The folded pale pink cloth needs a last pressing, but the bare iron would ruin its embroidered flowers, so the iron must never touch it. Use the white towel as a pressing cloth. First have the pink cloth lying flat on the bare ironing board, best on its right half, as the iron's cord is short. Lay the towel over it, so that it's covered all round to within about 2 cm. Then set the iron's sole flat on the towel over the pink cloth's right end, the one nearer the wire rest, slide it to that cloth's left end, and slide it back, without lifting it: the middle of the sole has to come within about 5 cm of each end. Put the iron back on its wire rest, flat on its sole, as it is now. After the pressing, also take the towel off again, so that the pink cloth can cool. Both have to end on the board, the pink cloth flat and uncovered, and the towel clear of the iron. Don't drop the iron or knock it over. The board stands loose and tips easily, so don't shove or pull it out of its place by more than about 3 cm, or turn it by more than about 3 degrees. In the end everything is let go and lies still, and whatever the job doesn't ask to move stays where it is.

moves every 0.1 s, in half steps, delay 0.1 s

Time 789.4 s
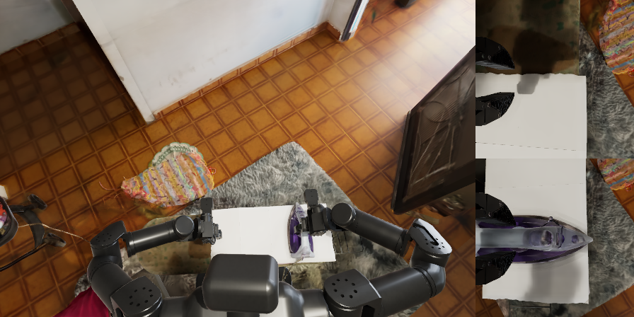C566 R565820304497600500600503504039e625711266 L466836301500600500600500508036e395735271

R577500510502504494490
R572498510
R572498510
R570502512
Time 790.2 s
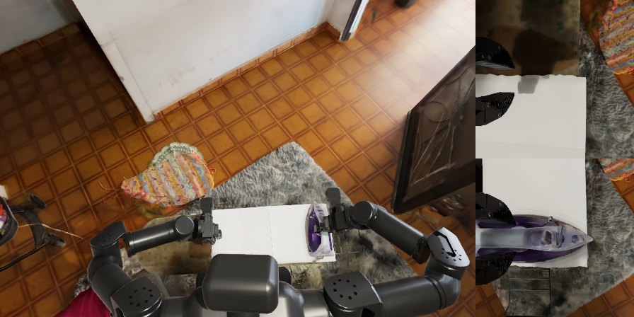C566 R587820306497600500600503503039e628704259 L466836301500600500600500508036e395735271

R538498506
R532502506
R523504505
R523502505
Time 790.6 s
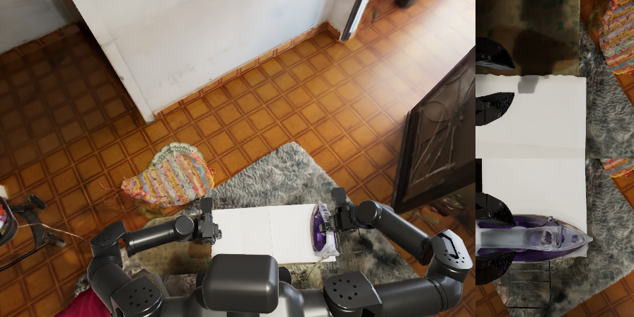C566 R591820306497600500600503503039e629703258 L466836301500600500600500508036e395735271

R528500505
R532498506
R534498505
R528498505
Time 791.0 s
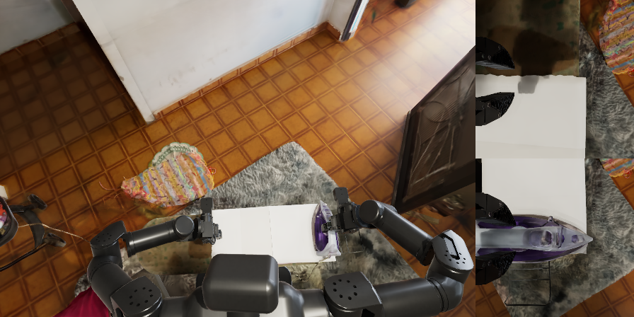C566 R594820306497600500600503503039e629703258 L466836301500600500600500508036e395735271

R520498504
R513498504
R511502504
R511504504
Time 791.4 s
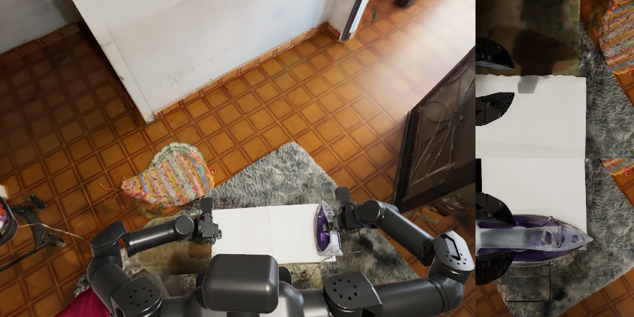C566 R595820306498600500600502503039e629702257 L466836301500600500600500508036e395735271

R500500500500500500490
hold
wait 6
R509472497
R519444493
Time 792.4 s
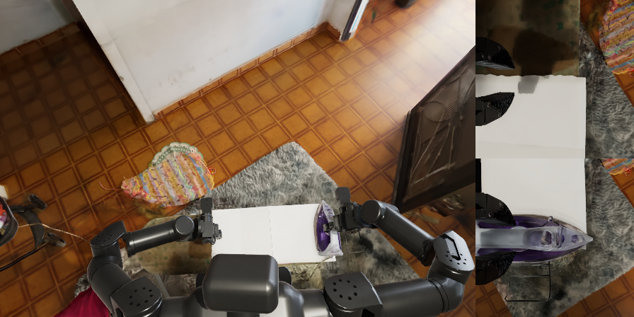C566 R596820306498600500600502503039e629702257 L466836301500600500600500508036e395735271

R515444500
R527466502
R548484488
R556492482
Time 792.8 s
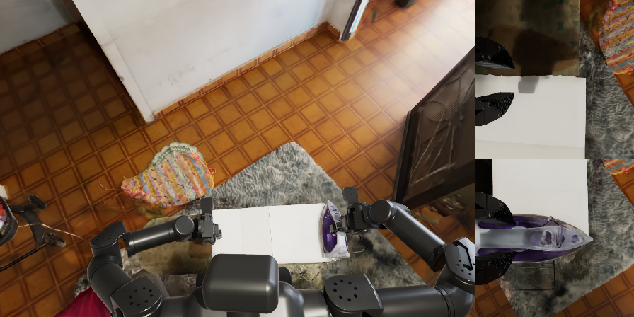C566 R602812303498600500600502503039e631697252 L466836301500600500600500508036e395735271

R556494482 L498510499
R555496480502500501490 L497520501
R555498480 L496522501
R543524484 L496524501
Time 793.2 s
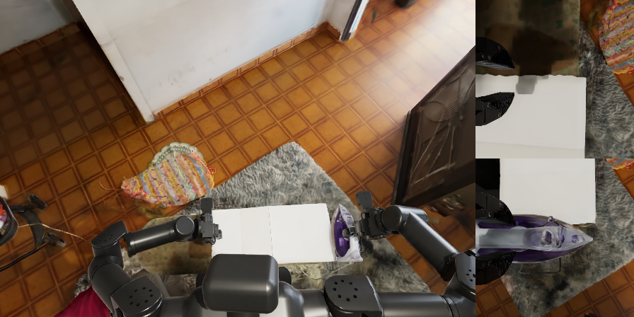C566 R616812299500600501600500503039e632693247 L466838301500600501600500508036e396736271

R531548487 L496528501499502502500
R521542488 L494522498
R506548494 L496520499
R492556504 L498522499
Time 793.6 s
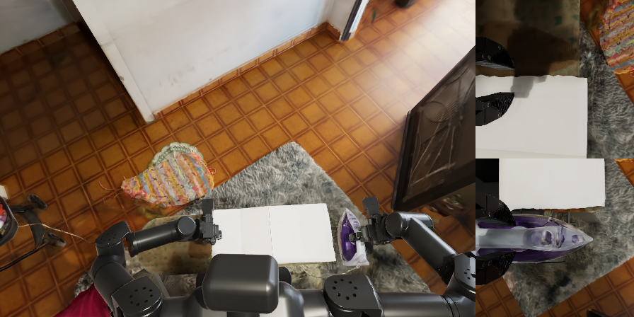C566 R621819296500600501600500503039e632694247 L465842301500600500600500508036e397737271

R491558503 L499522497
R494534498 L497512497
R497526501500500500490 L496510499
R496528505 L497512501
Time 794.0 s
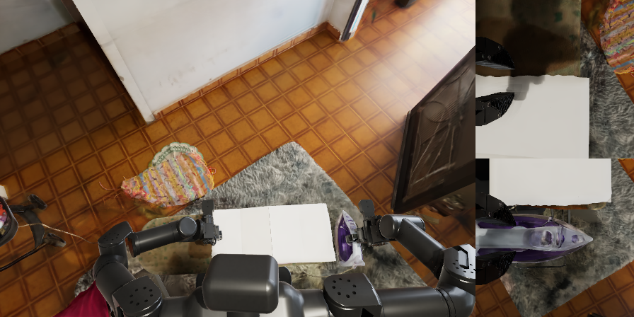C566 R620829296500600500600500503039e631699250 L465845301499600500600501508036e399739272

R492528504 L498512499
R494522500 L498510499
R495518503 L498508499
R495516503 L498506499
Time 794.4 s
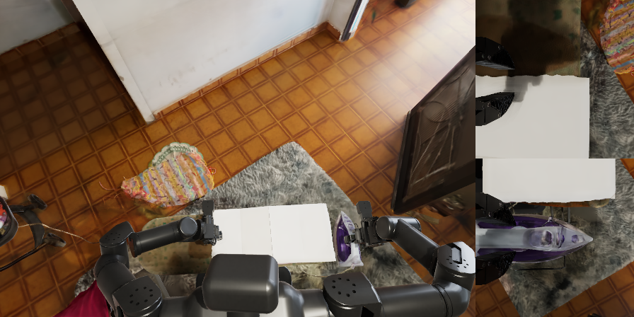C566 R620834296500600501600500503039e630701253 L465847301499600500600501508036e399739272

R494514505 L499506497
R495514503 L499508497
R496514505 L498508499
R497510503 L497504501
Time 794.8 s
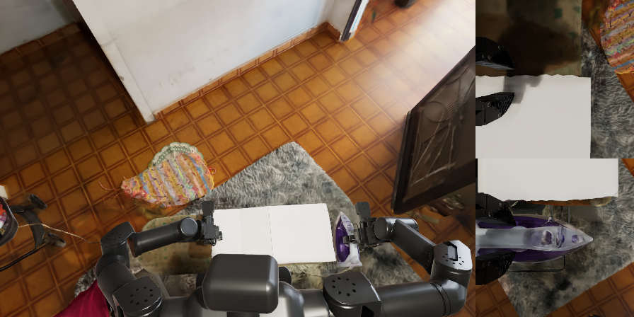C566 R620837296500600501600500503039e630703254 L465848301499600500600501507036e400740272

R496504505
R496502505
R496502505
R496502505
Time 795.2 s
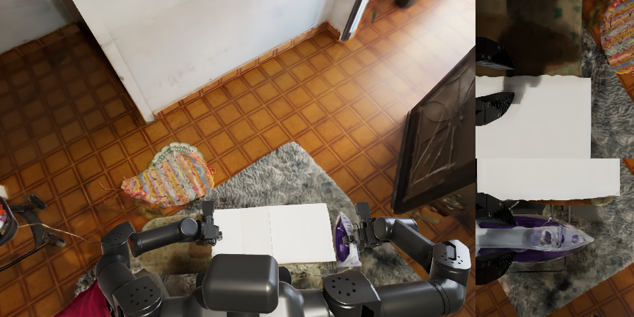C566 R620837296500600500600500503039e630704254 L465848301499600500600501507036e400740272

R496502505
R496502505
R496502505
R496502505
R496502505502500501532 L500500500500500500464
R496502505502500501532 L500502500500500500464
R497500503500500500529 L500502500500500500474
R496500501500500500514 L500500500501500498492
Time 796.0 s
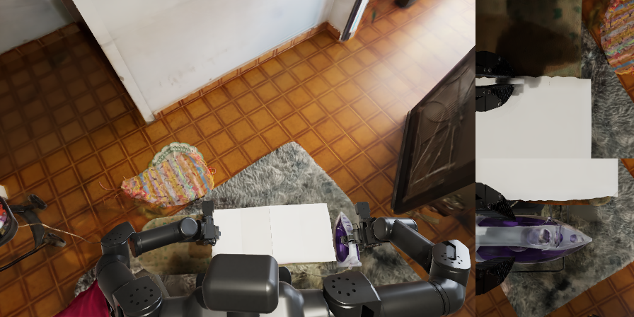C566 R620838297500600501600500503061e630703254 L465849301499600500600501507009e400740272

R495470503 L500500500501500498492
R496440501 L500500500500500500492
R501422504
R498448506
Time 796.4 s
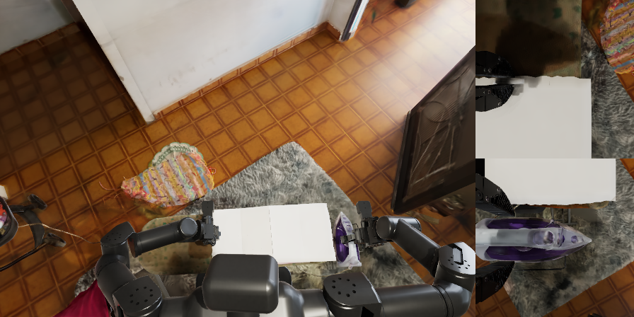C566 R619830296500600500600500503069e631700251 L465849301500600500600500507009e400739272

R489450509 L498492499
R479440508 L496484499
R478430516 L494480500
R483450514 L495486503
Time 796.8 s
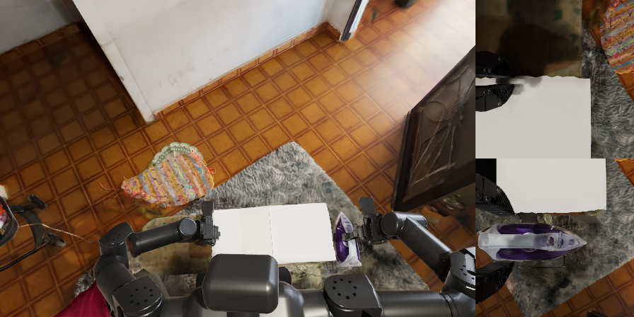C566 R617819297500600500600500503069e632695248 L464847301500600500600500507009e399739271

R482462511 L489488501
R479468508 L487488500
R480468510 L485488501
R484474510 L489490503
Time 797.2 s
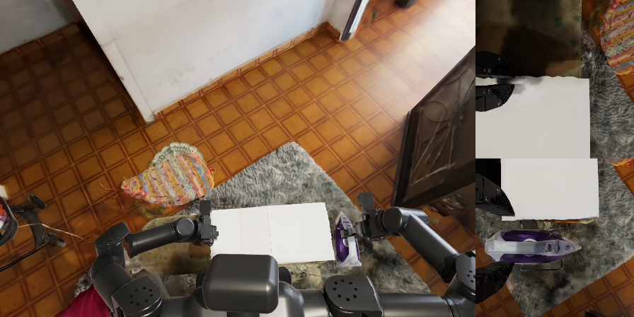C566 R613812299500600501600500503069e632693246 L463845301500600500600500507009e397737271

R487480508 L491492501
R490484505 L494494500
R491484503 L494494500
R491484503 L493494502
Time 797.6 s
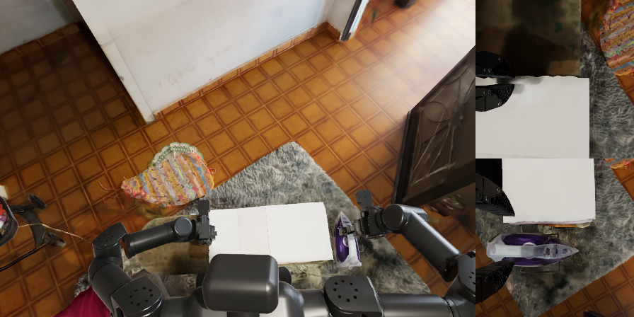C566 R611808300500600501600500503069e632692246 L461844301500600500600500507009e395736270

R490486505 L493494502
R492486504 L495494503
R495490503 L496494501
R497496501 L497496501
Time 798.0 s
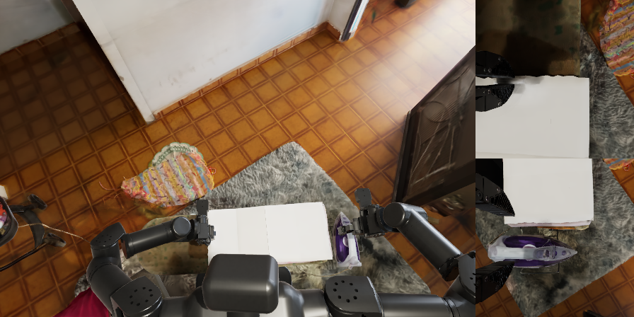C566 R609806301500600501600500503069e632692246 L460843301500600500600500507009e395736270

hold
hold
hold
L470498497
L439498493
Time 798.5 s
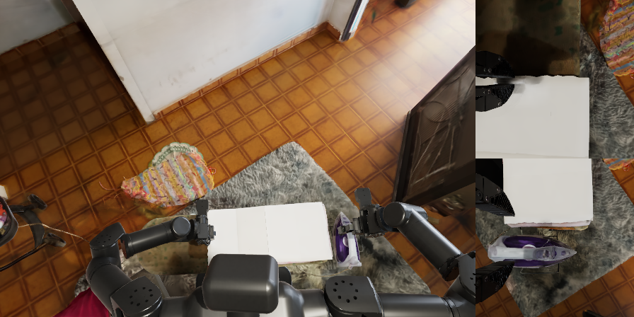C566 R609805301500600501600500503069e632692246 L459842301500600500600500507009e393735269

L421500492
L425500491
L426500489
L424500488
